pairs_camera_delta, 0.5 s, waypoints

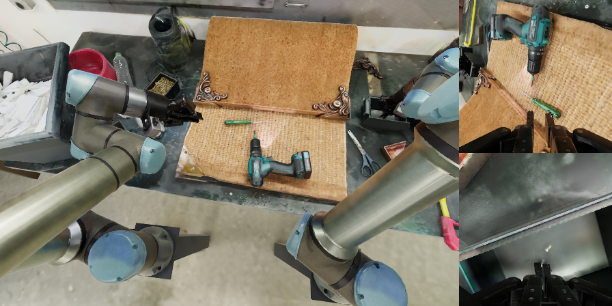R 641 -160 833, 12 27 95, -83 -50 24, 4. L -105 -113 644, 72 9 68, -65 44 63, 16. Camera 767, -6 -37 -93

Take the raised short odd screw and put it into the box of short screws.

R: position x=-4 y=-23 z=-57 rotation rx=+0.1 ry=+0.0 rz=+0.1 grip=-4 | L: grip=+1
